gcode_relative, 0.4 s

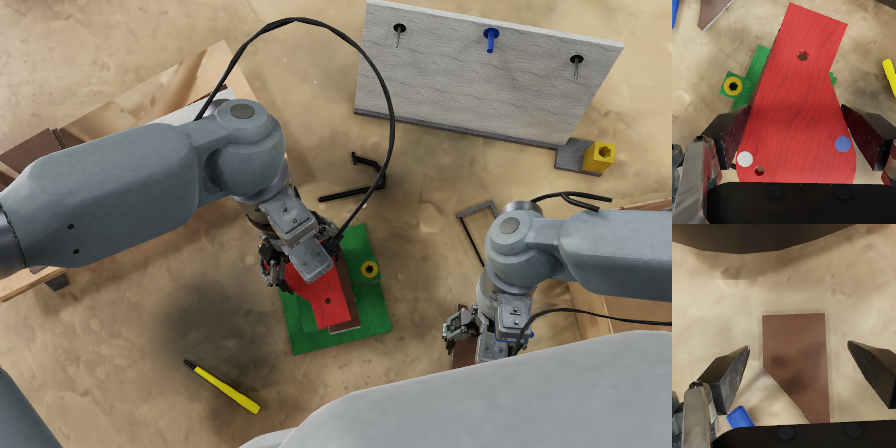R 116 -186 42, -40 14 -91, 33 94 1, 83. L 273 44 207, -36 -17 -92, -43 90 0, 76. Camera 112 45 1191, 22 -5 -97, -21 -98 0

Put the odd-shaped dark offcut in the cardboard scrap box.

T1 G91 G1 X-1.2 Y0.2 Z-23.5 A-0.2 B0.2 C-1.0 S84.2
T2 G91 G1 X9.7 Y90.5 Z-21.7 A0.4 B-0.9 C13.8 S36.1
